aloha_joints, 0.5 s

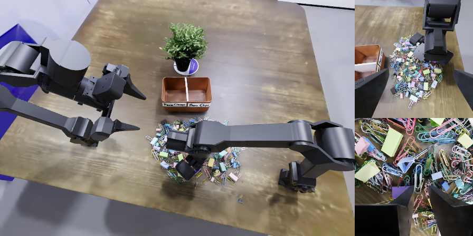R joints 15 111 81 -62 0 34, -3 -55 49, 0 -4 -100, 83 -56 2, 18. L joints -1 52 67 -55 -1 1, 30 138 292, 10 -77 -64, -99 -11 -2, 86. Camera -152 -6 675, 43 10 -90, 20 -98 -1
[-0.015, 0.913, 1.178, -0.955, -0.016, 0.010, 1.00, 0.257, 1.942, 1.410, -1.084, 0.000, 0.600, 0.21]

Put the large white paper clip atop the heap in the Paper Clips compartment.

[-0.015, 0.912, 1.178, -0.955, -0.016, 0.010, 1.00, 0.265, 1.986, 1.366, -1.001, 0.000, 0.613, 0.15]
